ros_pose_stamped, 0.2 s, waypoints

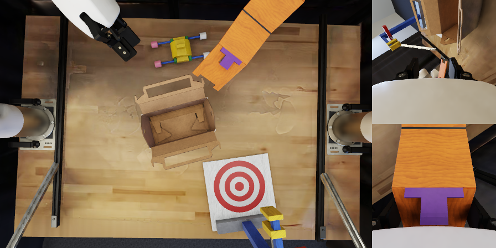R 285 -185 390, 16 27 -95, 48 82 32, 82. L 151 137 361, -57 -60 -57, 69 3 -72, 48. Camera -20 20 860, 3 0 -100, 2 -100 0
right_pose: {position: {x: 0.2853, y: -0.1846, z: 0.3902}, orientation: {x: 0.258, y: 0.953, z: 0.155, w: 0.043}}
right_gripper: {position: 0.0817}
left_pose: {position: {x: 0.1506, y: 0.1374, z: 0.3612}, orientation: {x: -0.523, y: -0.714, z: 0.461, w: 0.061}}
left_gripper: {position: 0.0482}

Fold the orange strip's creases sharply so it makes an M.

right_pose: {position: {x: 0.2626, y: -0.1491, z: 0.4037}, orientation: {x: 0.249, y: 0.933, z: 0.252, w: 0.068}}
right_gripper: {position: 0.0401}
left_pose: {position: {x: 0.1349, y: 0.0983, z: 0.3606}, orientation: {x: -0.529, y: -0.713, z: 0.461, w: -0.018}}
left_gripper: {position: 0.0502}
